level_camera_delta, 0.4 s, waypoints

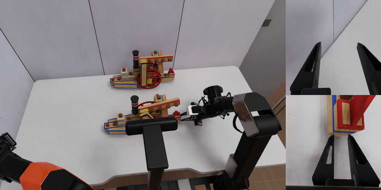R 186 796 495, -76 64 15, -9 -32 94, 19. L -508 630 300, -58 53 61, 73 1 69, 51. Camera 830, 0 78 62, 100 0 0

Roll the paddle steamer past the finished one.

R495498498501500501499 L500500500500500500499
